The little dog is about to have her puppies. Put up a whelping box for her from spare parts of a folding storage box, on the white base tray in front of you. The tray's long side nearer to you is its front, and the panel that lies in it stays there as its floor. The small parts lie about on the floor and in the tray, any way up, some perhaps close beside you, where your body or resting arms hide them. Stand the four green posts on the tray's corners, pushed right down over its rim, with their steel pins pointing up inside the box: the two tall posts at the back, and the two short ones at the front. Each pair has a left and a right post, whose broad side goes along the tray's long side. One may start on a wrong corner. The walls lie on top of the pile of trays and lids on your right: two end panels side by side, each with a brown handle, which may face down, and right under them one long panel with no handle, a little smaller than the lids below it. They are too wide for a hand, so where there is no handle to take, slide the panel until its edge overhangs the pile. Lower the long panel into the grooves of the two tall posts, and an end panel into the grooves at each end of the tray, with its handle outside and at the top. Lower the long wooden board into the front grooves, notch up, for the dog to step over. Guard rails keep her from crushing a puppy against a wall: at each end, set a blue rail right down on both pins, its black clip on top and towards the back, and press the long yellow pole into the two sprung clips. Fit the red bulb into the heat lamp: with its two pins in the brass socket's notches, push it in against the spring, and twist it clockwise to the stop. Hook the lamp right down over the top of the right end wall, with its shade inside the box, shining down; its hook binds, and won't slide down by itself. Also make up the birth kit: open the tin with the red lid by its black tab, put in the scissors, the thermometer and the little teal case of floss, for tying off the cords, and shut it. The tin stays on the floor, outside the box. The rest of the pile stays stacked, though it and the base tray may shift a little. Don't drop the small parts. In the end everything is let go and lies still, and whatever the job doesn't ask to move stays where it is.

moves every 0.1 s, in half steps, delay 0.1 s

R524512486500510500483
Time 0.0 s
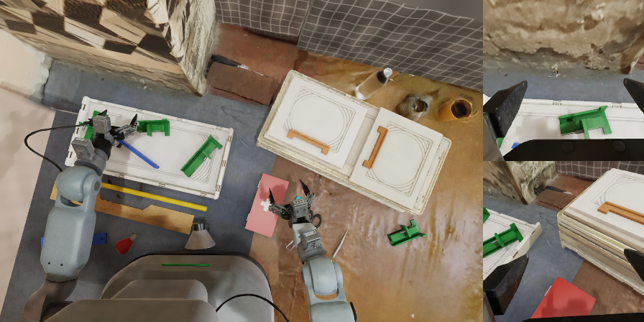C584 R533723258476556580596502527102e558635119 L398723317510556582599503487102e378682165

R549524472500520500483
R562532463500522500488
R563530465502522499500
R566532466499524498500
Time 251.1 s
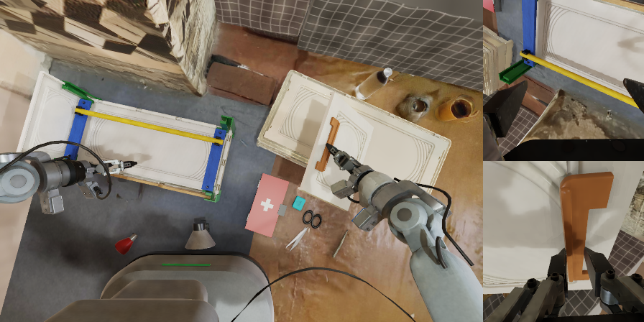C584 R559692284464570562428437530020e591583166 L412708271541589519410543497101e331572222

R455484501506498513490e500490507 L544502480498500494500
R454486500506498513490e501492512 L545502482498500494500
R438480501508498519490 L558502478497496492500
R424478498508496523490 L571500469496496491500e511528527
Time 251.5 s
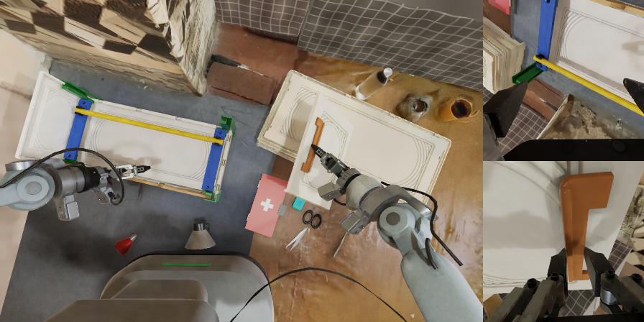C584 R548689283456563564436428526020e591582167 L423708267546587519412547494101e332575226

R448488498506498516490 L544500480498498494500e503522515
R451490499506498516490 L544500480498500494500
R438484501509498521490 L559502480497498492500
R420484496508496523490 L572502471496496491500
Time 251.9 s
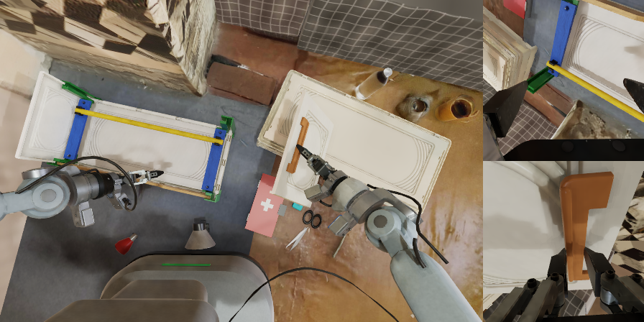C584 R537687282447553566445419521020e592583169 L434708263550585519415552492101e335579231

R449490496504498514490 L544502480498498494500
R450490497506498516490 L543500478498500494500
R438488501507498522490 L559500480499496491500
R422490495507496524490 L572500471496496491500e521542532
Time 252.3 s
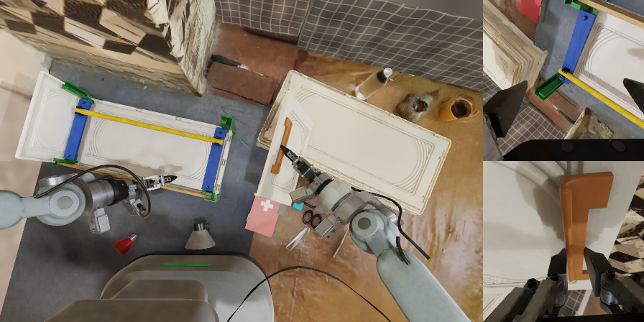C584 R525685281440543567455412517020e592586171 L444709259553582520418556489101e338583237

R453492498504498514490 L545502477497498495500e512530518
R451492499506498516490 L518500491
R438488501509498521490
R422492495508496523490
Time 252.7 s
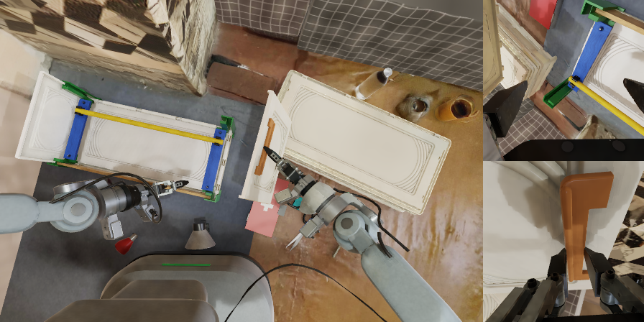C584 R513684281434533568467407513020e593592176 L452709256556581519420558487101e341588240

R453494498504498514490
R452494496506498516490
R440492500509498521490
R429498495506496523490
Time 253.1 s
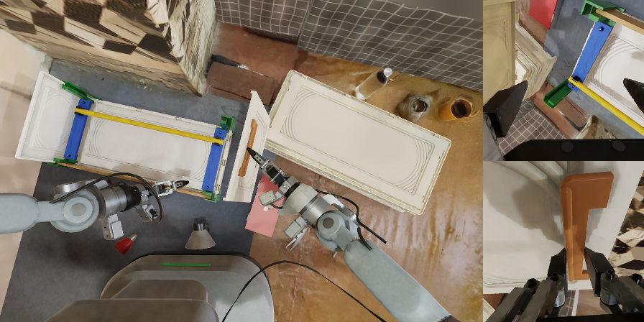C584 R501683280430521568479403508020e594599182 L452709256556581519420558487101e341588240

R458498499504500514490
R467498501505500511490
R465498502506498513490
R464498500503498512490e494542509
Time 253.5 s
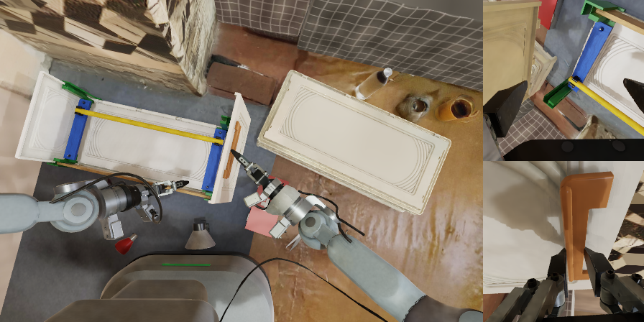C584 R491683278427511568489401505020e593607187 L452709256556581519420558487101e341588240

R475498502503500508490e494534502
R481494503504500507490
R483494504504500507490
R486494504504500507490
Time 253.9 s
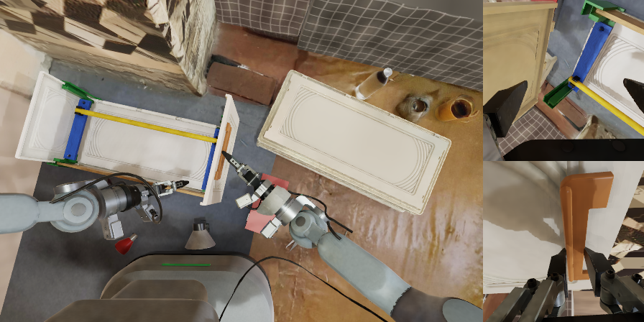C584 R486684278426506567495400504020e592614189 L452709256556581519420558487101e341588240

R486492504504500507490
R486494504503500505490
R485496503503500505490
R492496503
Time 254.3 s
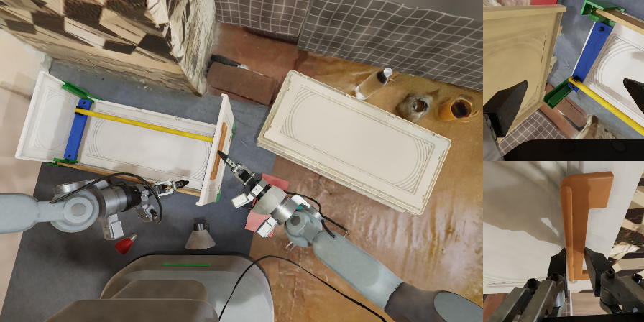C584 R483684278426503567498400502020e591617190 L452709256556581519420558487101e341588240

R497496502
R501494504
R499494503
R499494503
R499494503
R499494503
